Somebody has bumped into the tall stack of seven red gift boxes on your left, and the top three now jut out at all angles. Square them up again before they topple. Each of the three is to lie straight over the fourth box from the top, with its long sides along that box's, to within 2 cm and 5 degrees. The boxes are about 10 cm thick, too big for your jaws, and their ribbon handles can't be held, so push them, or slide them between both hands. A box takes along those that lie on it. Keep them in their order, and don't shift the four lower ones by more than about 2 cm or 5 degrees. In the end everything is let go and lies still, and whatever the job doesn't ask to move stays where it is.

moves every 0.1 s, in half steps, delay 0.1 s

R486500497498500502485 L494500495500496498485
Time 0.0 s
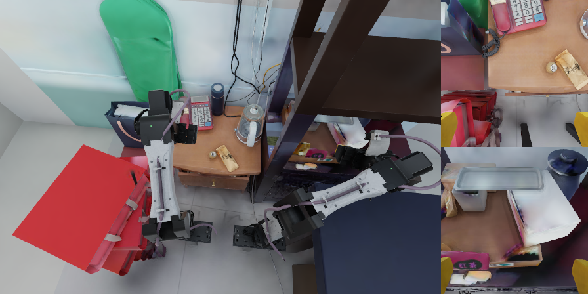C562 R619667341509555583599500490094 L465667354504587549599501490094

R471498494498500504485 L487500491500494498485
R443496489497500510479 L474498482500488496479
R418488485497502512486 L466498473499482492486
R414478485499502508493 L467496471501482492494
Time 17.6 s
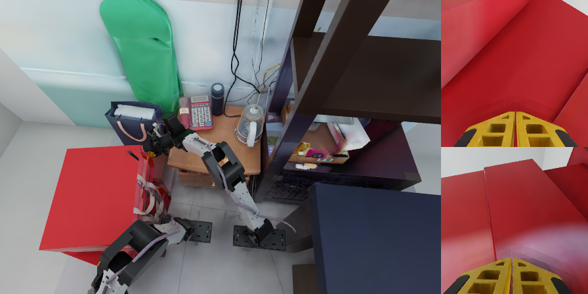C562 R420712353412518457524597491000 L406714259445542572436423495000

R501528492496488498500 L494500523498506502500
R499508494500486502500 L494498527
R497496494505486508500 L496492526
R496494482503482510500 L498490526500504502500
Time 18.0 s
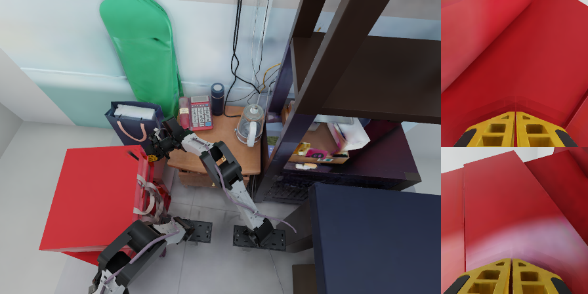C562 R421716351414520453529595487000 L406716261446542573436424496000

R494494472501480510500 L498486526
R493492468499480512500 L498486522
R491490463497480512500 L498486520496504502500
R490492459493480511500 L498486520498506500500
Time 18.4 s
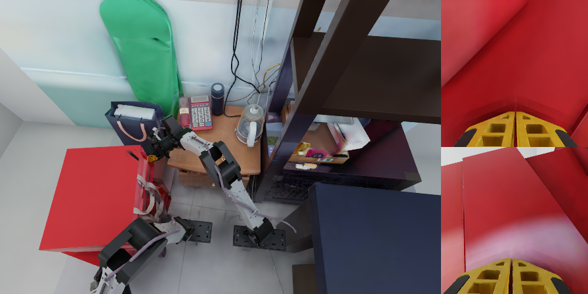C562 R421716351416520450528595490000 L406716263446541573435424495000

R490490453491480511500 L500486522500506500500
R488490449489478511500 L500486524500508500500
R489490441485476509500 L500486526500508500500
R487490437485474509500 L500486528500508500500
R487490437485474509500 L500486528500508500500
R487488439485474511500 L500486528500508500500
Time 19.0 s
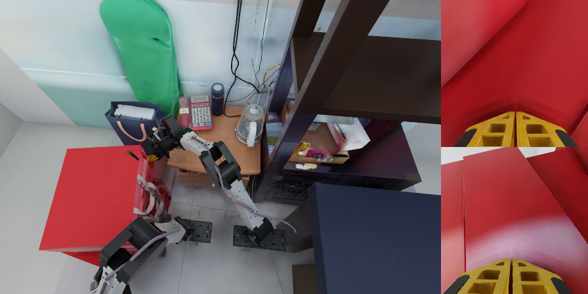C562 R421716351416520450528596491000 L406716263446541573435424495000

R487488439487474511500 L500486528500508500500
R487488439485474511500 L500486528500508500500
R487488439487474511500 L500486528500508500500
R487488437485474511500 L500486528500508500500
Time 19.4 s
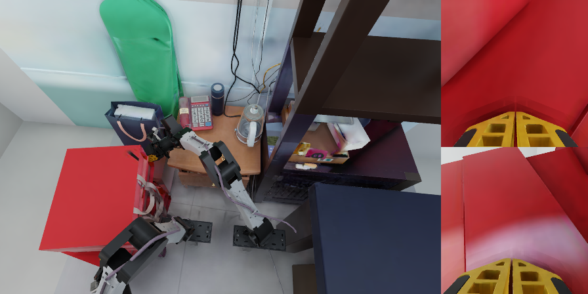C562 R421716351416520450528596491000 L406716263446541573435424494000

R487488439487476511500 L500486528500508500500
R487488439485476511500 L500486528500510500500
R490490431485476509500 L496486524500510500500
R492492424484476505500 L492486521500512500500
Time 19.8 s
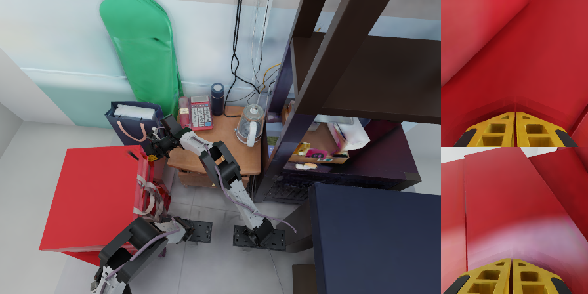C562 R421715351416519449527596492000 L406716264446541573435424494000

R498496410484478499500 L479486512500514500500
R501496396484478497500 L466486503498516500500
R504492383486478495500 L460490497500516500500
R500486378487478493500 L460492497500516500500
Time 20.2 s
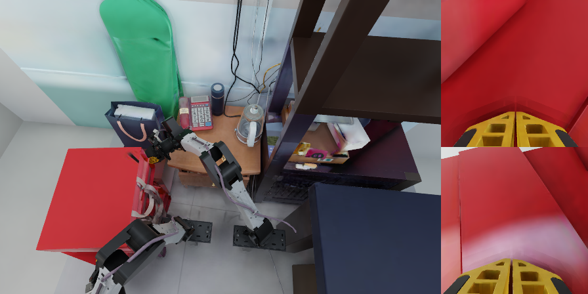C562 R423717348416521450529595491000 L403715262448542574435424498000

R501482375490478495500 L458494498500518500500
R501478373490478497500 L454494500498520500500
R503476373490478497500 L452494502496522502500
R503474375488478495500 L454496506494522503500
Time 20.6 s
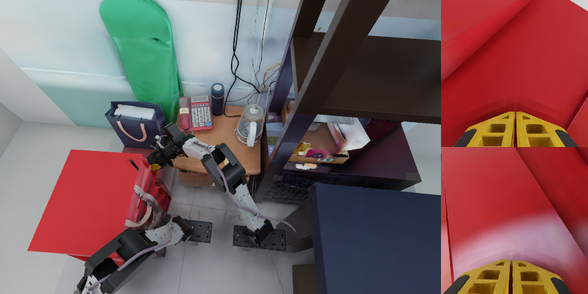C562 R426718341417526451535593491000 L396715257451542576436423501000

R499474390488478499500 L469496513496520502500
R497472394488478501500 L475498518496518500500
R497472396486478501500 L476498520498518498500
R499472394486478501500 L475498518498518498500
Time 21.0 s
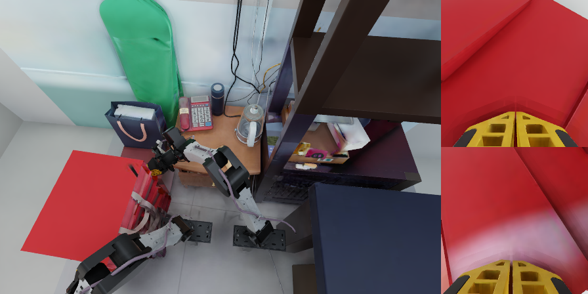C562 R427718335418531452539591491000 L390715255453543577438422506000

R497472398486478503500 L478498520498518498500
R496472402486476503500 L482500522498518498500
R496474402486476503500 L482500524496518498500
R498474402486476503500 L484500523496518498500
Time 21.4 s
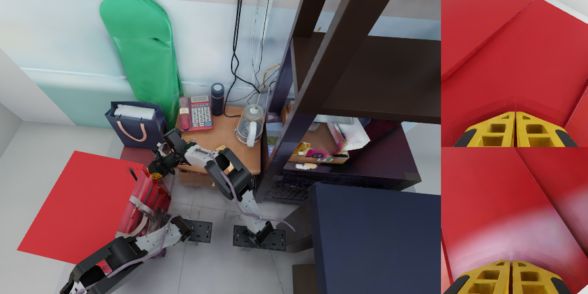C562 R429718331418533453542590490000 L386715253455543578439421509000

R497474400486476503500 L484500523496518498500
R496474406488476505500 L488500525498516498500
R495476412488474505500 L494500527500514496500
R493476414487474507500 L496500528500514496500
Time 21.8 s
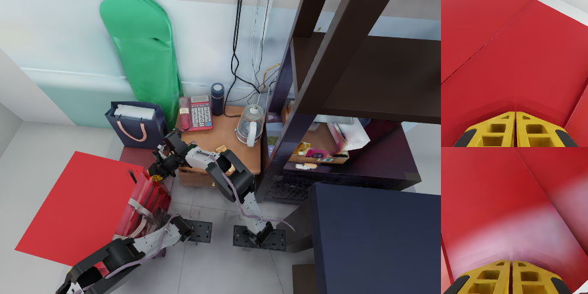C562 R429718329418534454543590489000 L384715253456544578440420511000

R491474416489474509500 L498500528500514496500
R493476416487474507500 L498500528500514496500
R493476416487474507500 L498500528500514496500
R493476416487474507500 L498500528500512496500
